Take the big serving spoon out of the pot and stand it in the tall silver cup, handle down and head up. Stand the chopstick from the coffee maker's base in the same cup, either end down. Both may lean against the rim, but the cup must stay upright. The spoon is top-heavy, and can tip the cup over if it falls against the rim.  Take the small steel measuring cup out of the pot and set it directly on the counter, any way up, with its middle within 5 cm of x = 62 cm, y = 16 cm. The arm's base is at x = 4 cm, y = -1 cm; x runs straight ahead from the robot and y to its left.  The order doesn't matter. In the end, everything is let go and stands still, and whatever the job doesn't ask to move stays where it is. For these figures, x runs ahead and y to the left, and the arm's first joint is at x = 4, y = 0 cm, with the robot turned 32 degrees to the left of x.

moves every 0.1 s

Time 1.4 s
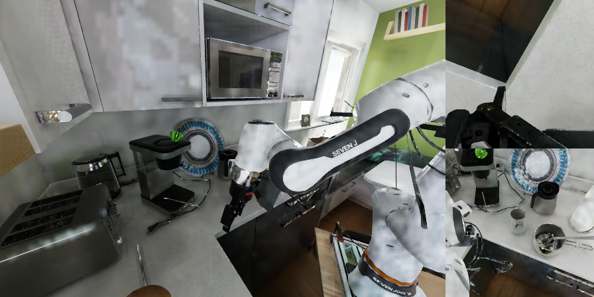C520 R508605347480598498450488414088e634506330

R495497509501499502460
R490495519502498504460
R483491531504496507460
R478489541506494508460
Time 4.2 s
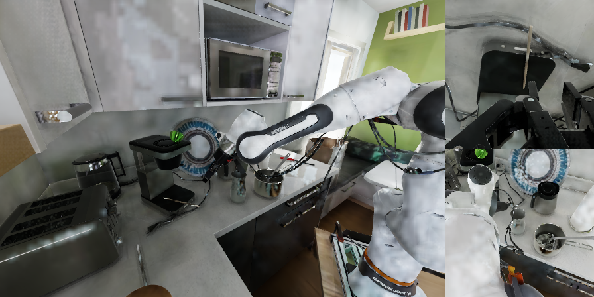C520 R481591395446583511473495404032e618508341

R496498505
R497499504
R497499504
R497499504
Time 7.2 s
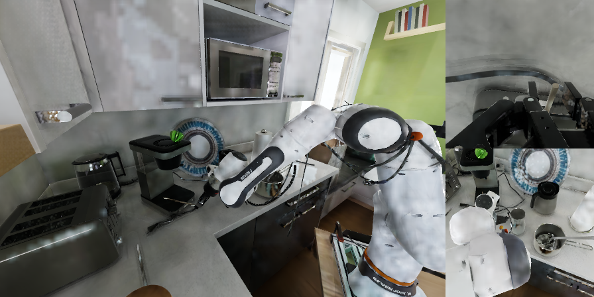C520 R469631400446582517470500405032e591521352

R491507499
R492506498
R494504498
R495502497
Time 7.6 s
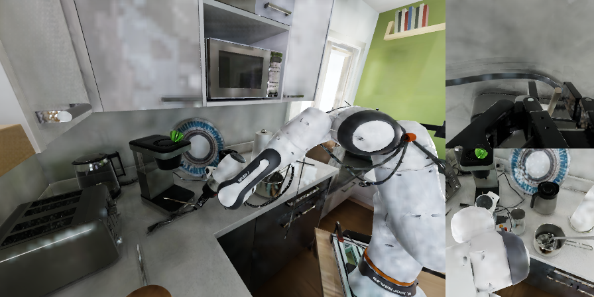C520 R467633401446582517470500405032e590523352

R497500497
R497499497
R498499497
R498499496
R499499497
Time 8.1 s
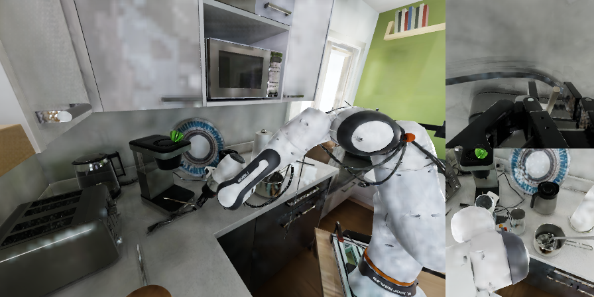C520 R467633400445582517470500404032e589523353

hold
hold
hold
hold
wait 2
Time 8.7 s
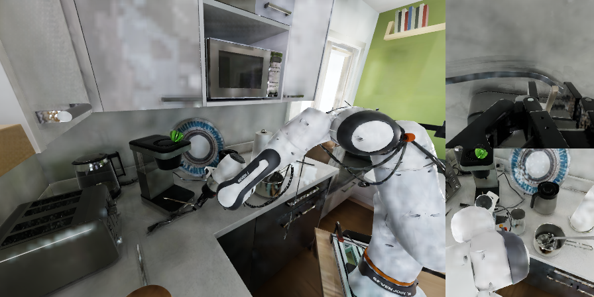C520 R467633400445582517471500404032e589523353

R500500499501501500468
R500500499501501500468
R500500499500501500470
R501501499500501499481
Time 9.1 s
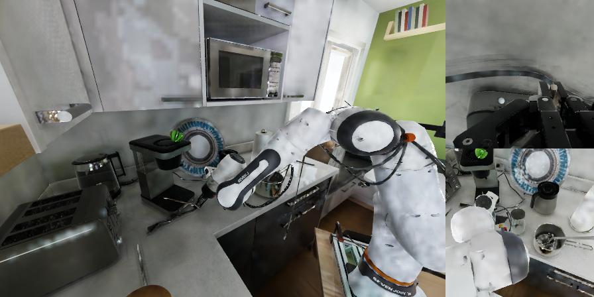C520 R466633400445582517471500404010e589523353

R501501500500501499490
R501501500500500499494
R501501500500500499494
R501501500500500499494
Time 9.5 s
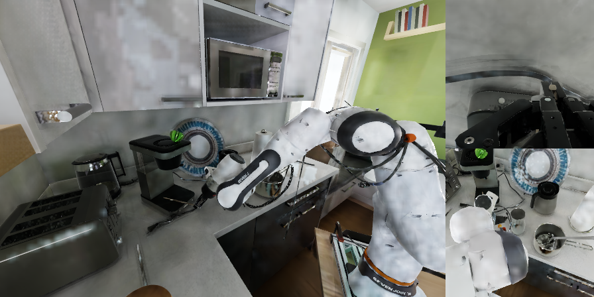C520 R466633400445582517470500405006e589523352

hold
hold
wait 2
R505490497
R509479495500499498494
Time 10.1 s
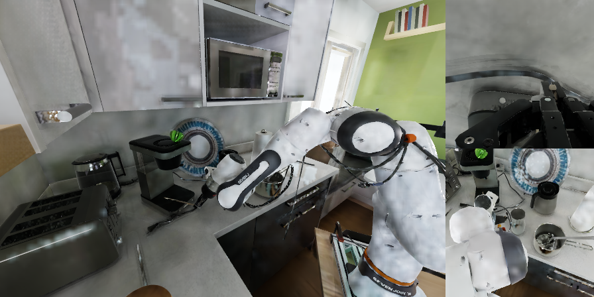C520 R466633400445582518470500405006e589523352

R516462491501497495494
R522447487502496492494
R529435484504494486494
R534429482505492482494
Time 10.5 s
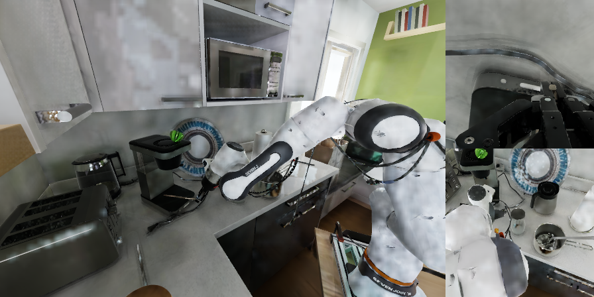C520 R471621398454587518475507403006e596517347

R535430483506491479494
R532432486506491479494
R528437490506490478494
R523442493507490478494
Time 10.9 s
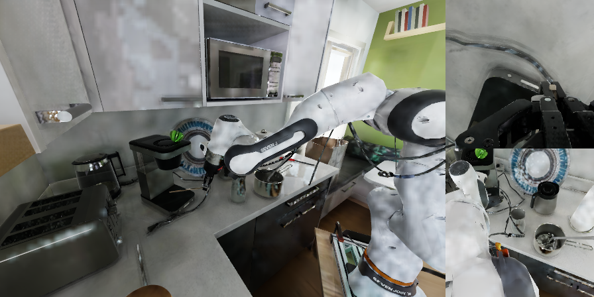C520 R480603395471593521485517403006e607511343

R519446496507489478494
R516449498507487478494
R514452500506486477494
R511454502506486477494
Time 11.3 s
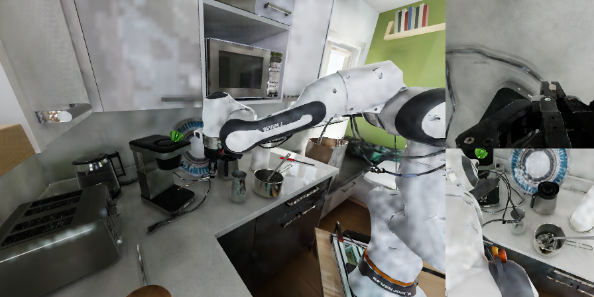C520 R490585395494596527500527404006e608511342

R507457505506485477494
R504461507506485476494
R502464509506485476494
R500467511505485476494
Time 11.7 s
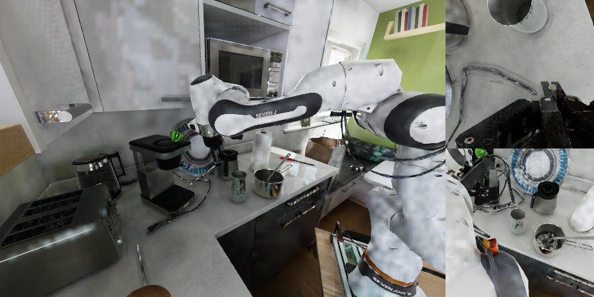C520 R496573399514592535518533407006e602514342

R499468512505485476494
R499468513505485476494
R499468513504485476494
R499469512504485475494
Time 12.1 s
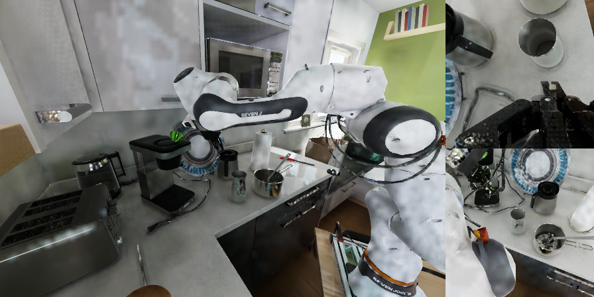C520 R500564404529585544534534412006e593518342

R502470512504486475494
R504472513503486475494
R510476513503486476494
R516479514503486476494
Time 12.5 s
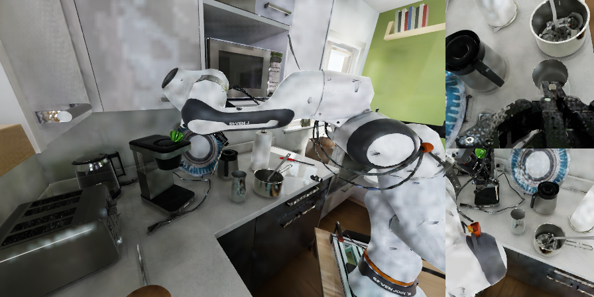C520 R505553410545570556553529420006e585524341

R523484513502486476494
R527488510501487478494
R526494507500489481494
R527498503499490484494
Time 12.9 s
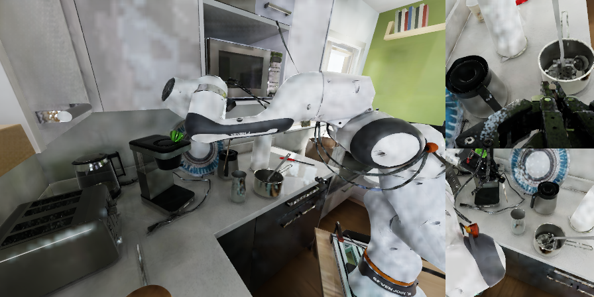C520 R511548415553556563564523426006e586523340

R525500501498491487494
R523501499498492489494
R519502498497492491494
R515503498497492492494
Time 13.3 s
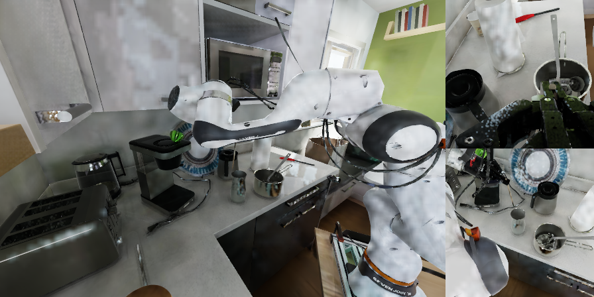C520 R518547416557549566567518428006e591520340

R512504498497492493494
R510504499497492494494
R509504500496492494494
R507504500496492494494
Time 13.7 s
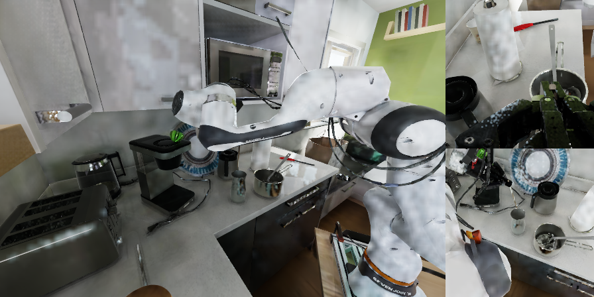C520 R522547417559545567569515429006e594518339

R504504499496492496494
R500505499496493497494
R498505498496493498494
R496505498496493499494
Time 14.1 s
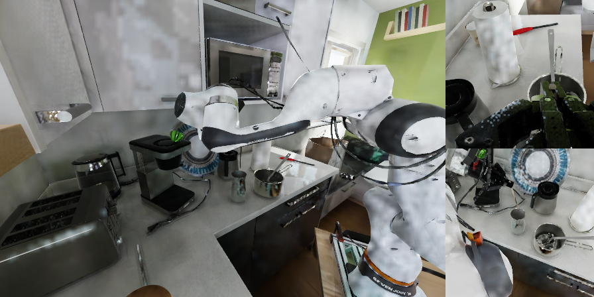C520 R523547417559544568570514430006e595517339

R495505498496493499494
R495505498496493499494
R497504497496495499494
R499502498497497499494
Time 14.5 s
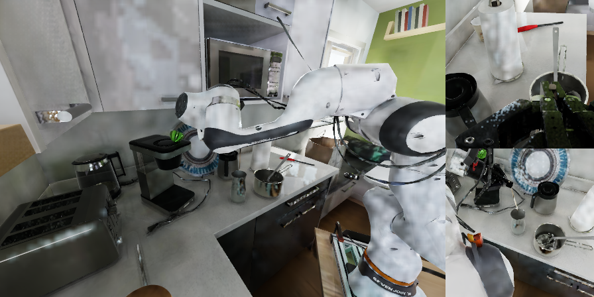C520 R522547417556545569573511433006e597516339

R500502498
R499502499
R499502499
R499502499
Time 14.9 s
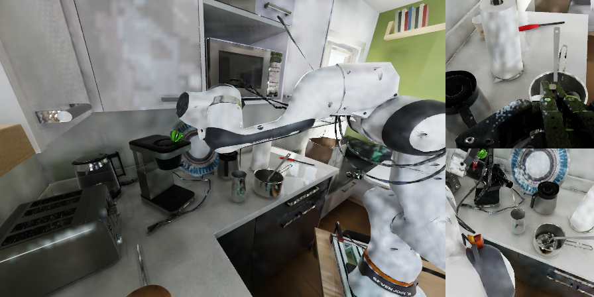C520 R522547417556545570574510434006e598515339

R499502499
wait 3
R500512500
R500522500
R500535501
R500545502
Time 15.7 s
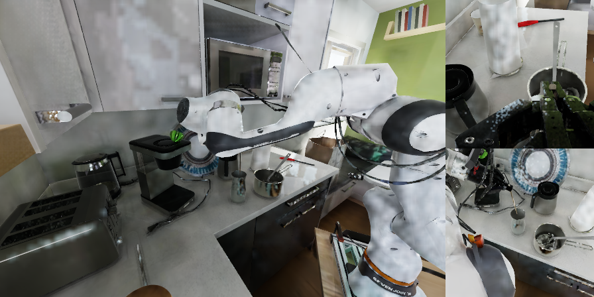C520 R522552417556546569575509434006e598515339

R500538502
R501539502
R500541501
R500542501501501503494
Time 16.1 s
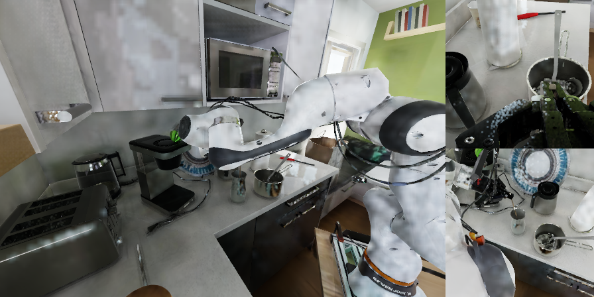C520 R522565417556546569575508434006e597516339

R500546501
R500546501
R500543501
R500532501
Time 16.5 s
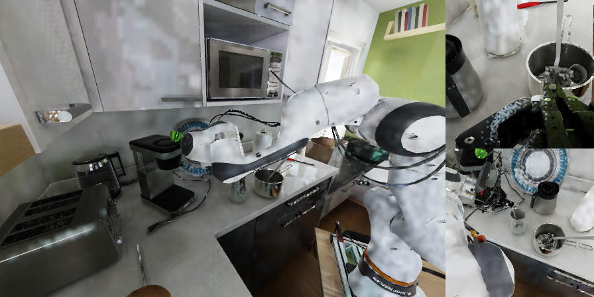C520 R522577417555546569575509435006e596516340

R500527502
R500523502
R500521502
R500519501
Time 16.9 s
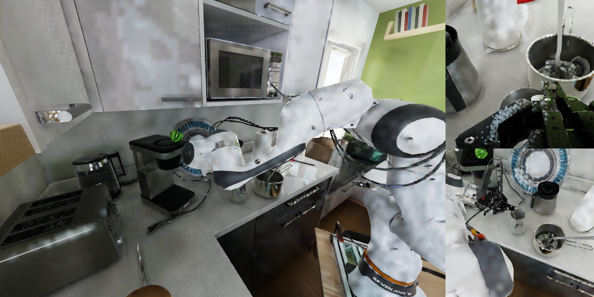C520 R523585417555546570575509435006e594517340

R499517501
R499515501
R499514501
R499513501
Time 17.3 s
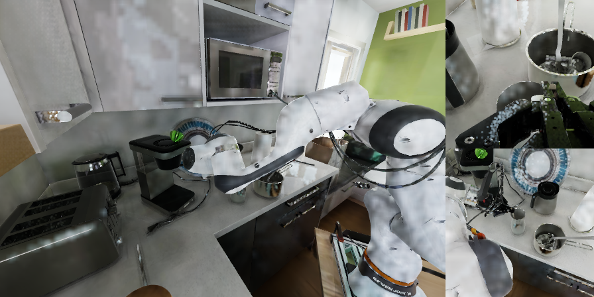C520 R523588417555546570575509435006e594518340

R499513501
R499511502
R499508502
R499506502
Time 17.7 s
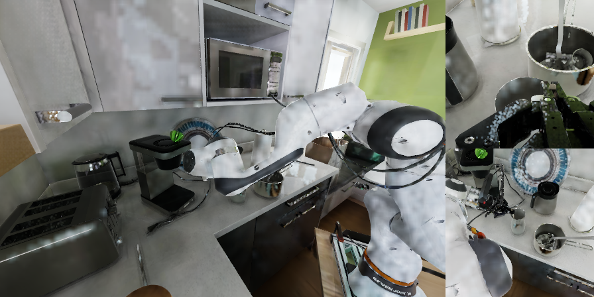C520 R523591417555546570575509435006e593518340

R499504501
R499503501
R499503501
R499502501
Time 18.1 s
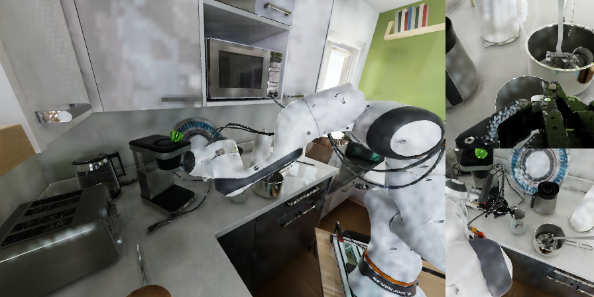C520 R523591417555546569574510434006e593518340

hold
hold
hold
hold
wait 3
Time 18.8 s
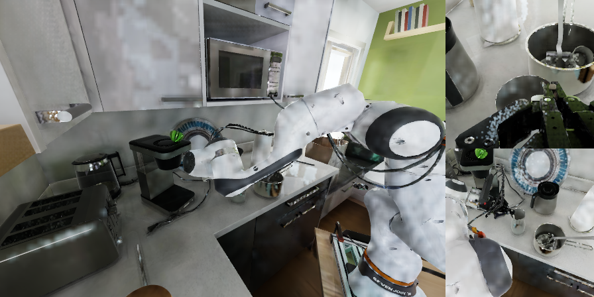C520 R523592417555546569574511434006e592518340

R499499500500500499518
R499499500500500499518
R500500500500500499517
R500500500500500499509
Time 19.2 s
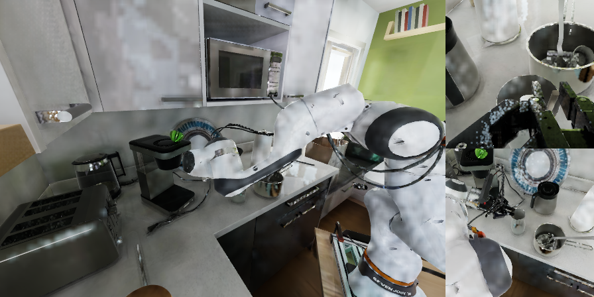C520 R522592418555546569574511434024e592519340

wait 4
R501498500
R501498500
R501498500
R499488496
R497477493
R498463491499503502500
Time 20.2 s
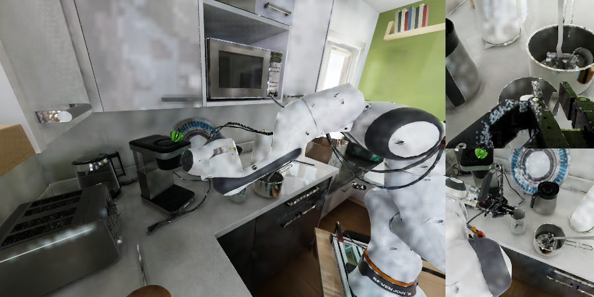C520 R522589417556546569574511433024e592519340

R501454491499506505500
R513462497497511510500
R524473504496515514500
R534486512496518516500
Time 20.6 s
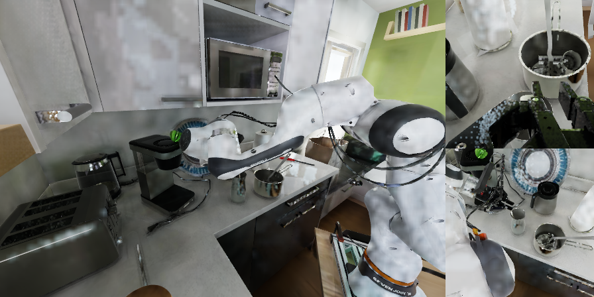C520 R523579416558552563567514427024e594517341

R539494517496520518500
R540499517497521518500
R538501516497521519500
R537503515498520520500
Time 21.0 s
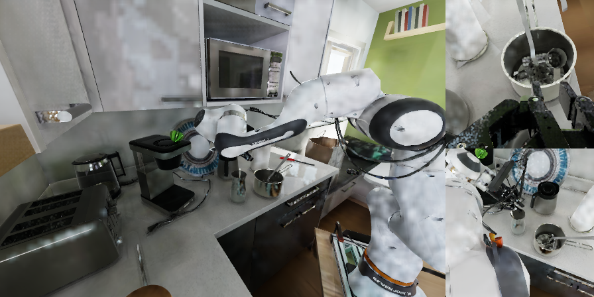C520 R535577422561565545545519413024e601514344

R536505515498519520500
R537507514498519520500
R538510514498519520500
R538513513498520521500
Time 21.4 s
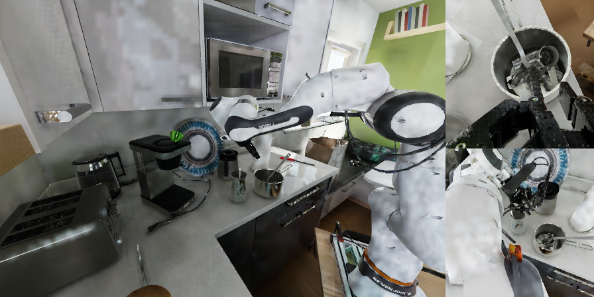C520 R545577428556577531522522405024e608512347

R539516513498520521500
R539520513498520520500
R539523512498520520500
R539527511498520520500
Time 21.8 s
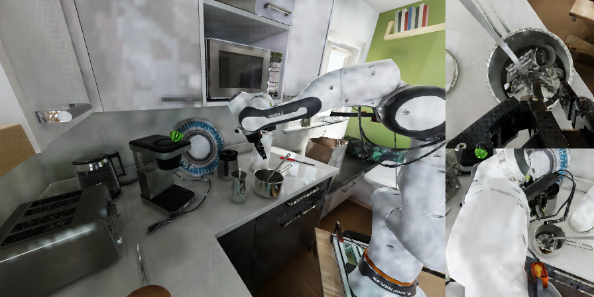C520 R556581434547587517499520402024e616509348

R539530511498521520500
R528524505500515515500
R526525504500514514500
R523525502500513514500
